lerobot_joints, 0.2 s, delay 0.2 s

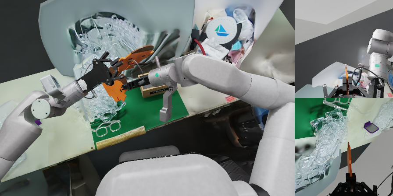R joints 77 40 -69 -111 -33 -36 43, 393 59 298, 23 72 -66, -49 67 56, 4. L joints -57 73 65 -117 -70 -24 -23, 403 63 440, 33 -90 29, -87 -41 -27, 4. Camera 119 20 844, 37 -5 -93, -15 -99 0
{"right_j1.pos": 76.8, "right_j2.pos": 40.3, "right_j3.pos": -69.3, "right_j4.pos": -111.0, "right_j5.pos": -33.4, "right_j6.pos": -36.1, "right_j7.pos": 43.2, "right_grip.pos": 5, "left_j1.pos": -56.9, "left_j2.pos": 73.1, "left_j3.pos": 65.0, "left_j4.pos": -117.1, "left_j5.pos": -70.2, "left_j6.pos": -23.9, "left_j7.pos": -23.3, "left_grip.pos": 5}

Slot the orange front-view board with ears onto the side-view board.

{"right_j1.pos": 76.8, "right_j2.pos": 40.3, "right_j3.pos": -69.3, "right_j4.pos": -111.0, "right_j5.pos": -33.4, "right_j6.pos": -36.1, "right_j7.pos": 43.2, "right_grip.pos": 0, "left_j1.pos": -55.3, "left_j2.pos": 74.4, "left_j3.pos": 65.7, "left_j4.pos": -116.7, "left_j5.pos": -70.2, "left_j6.pos": -26.4, "left_j7.pos": -24.6, "left_grip.pos": 0}
